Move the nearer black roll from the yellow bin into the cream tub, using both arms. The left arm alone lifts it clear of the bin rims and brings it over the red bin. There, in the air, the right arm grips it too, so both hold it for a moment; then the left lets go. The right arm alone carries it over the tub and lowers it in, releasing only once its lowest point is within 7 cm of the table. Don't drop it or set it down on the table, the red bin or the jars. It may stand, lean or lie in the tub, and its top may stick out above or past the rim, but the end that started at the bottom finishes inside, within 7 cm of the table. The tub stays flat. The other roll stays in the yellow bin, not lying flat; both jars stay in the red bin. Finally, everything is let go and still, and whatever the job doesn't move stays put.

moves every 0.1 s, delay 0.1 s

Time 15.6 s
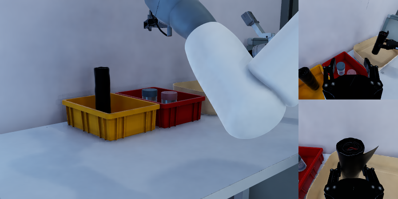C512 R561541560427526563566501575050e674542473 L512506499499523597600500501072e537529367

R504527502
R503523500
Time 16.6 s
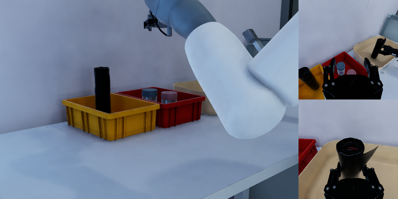C512 R562552561427526564566500575050e675543471 L512506499499523597600500501072e537529367

R500508499
R500505499
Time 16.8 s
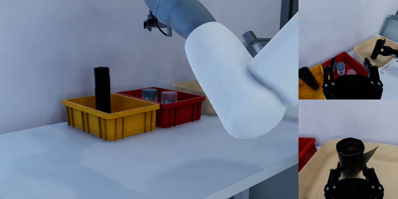C512 R562553561427526564566500575050e675543471 L512506499499523597600500501072e537529367

R500503499
R500503498
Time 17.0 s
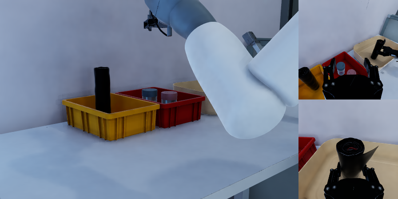C512 R562553561427526564566500575050e675543471 L512506499499523597600500501072e537529367

R500503499
R500503499
R500502499
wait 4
R500501499500500500523
R500501499500500500523
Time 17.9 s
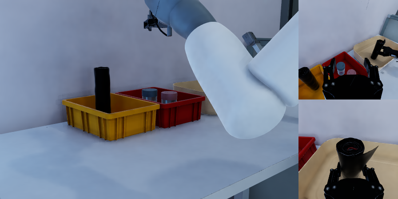C512 R562553561427526563566500575059e675543470 L512506499499523597600500501072e537529367

R500501500500500499520
R500500501500500500505
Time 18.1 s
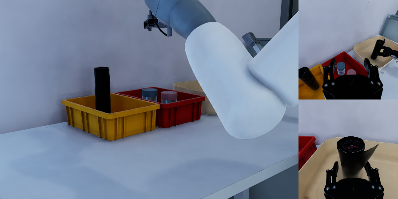C512 R562554561427527563566500575071e676543470 L512506499499523597600500501072e537529367

hold
hold
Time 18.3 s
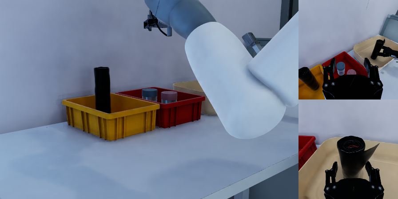C512 R562554561427526563566500575071e675543470 L512506499499523597600500501072e537529367

hold
R509495493
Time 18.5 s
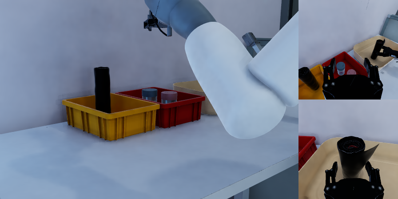C512 R562554561427526563566500575071e676543470 L512506499499523597600500501072e537529367

R518491485
R527483477
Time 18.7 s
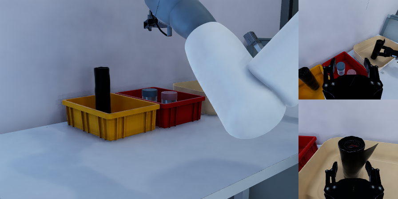C512 R566551557427526563566500575071e681544468 L512506499499523597600500501072e537529367

R532478473
R530469474
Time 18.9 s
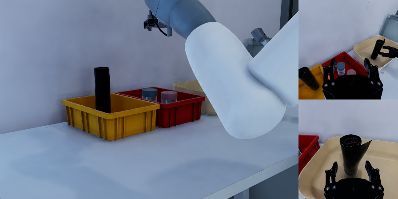C512 R571547553427527563566500575071e685544466 L512506499499523597600500501072e537529367

R528465476
R516477486
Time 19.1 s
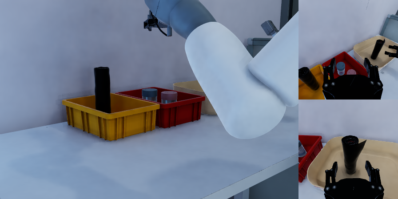C512 R577540548427527563566501575071e690544463 L512506499499523597600500501072e537529367

R506492496
R501502500
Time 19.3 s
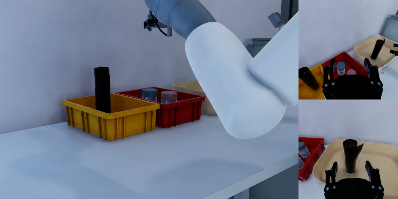C512 R578538547427526563566500575071e692544462 L512506499499523597600500501072e537529367

hold
hold
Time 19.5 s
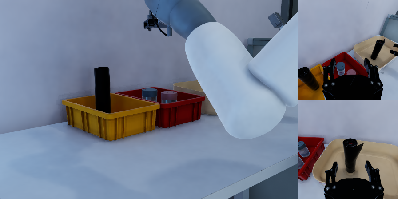C512 R578538547427526563566500575071e692544462 L512506499499523597600500501072e537529367

hold
hold
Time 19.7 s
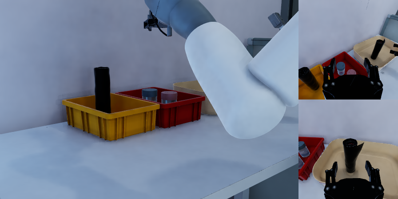C512 R578538547427526563566500575071e692544462 L512506499499523597600500501072e537529367

hold
hold
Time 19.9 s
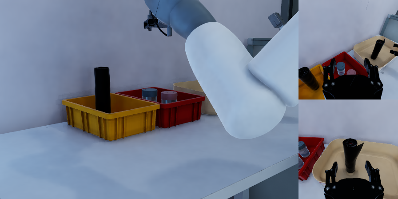C512 R578538547427526563566500575071e692544462 L512506499499523597600500501072e537529367

hold
hold
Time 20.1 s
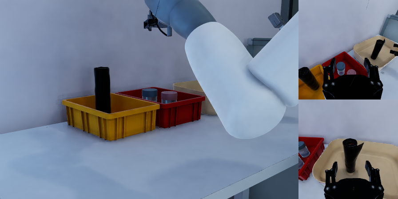C512 R578538547427526563566500575071e692544462 L512506499499523597600500501072e537529367

hold
hold
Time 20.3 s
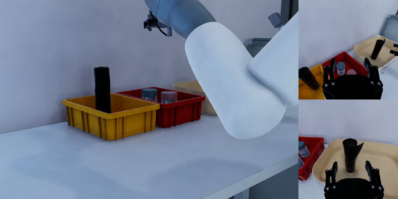C512 R578538547427526563566500575071e692544462 L512506499499523597600500501072e537529367

hold
hold
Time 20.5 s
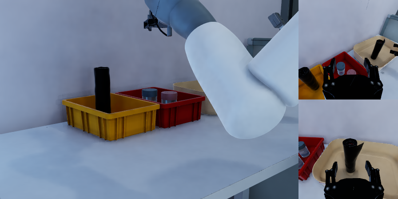C512 R578538547427526563566500575071e692544462 L512506499499523597600500501072e537529367

done
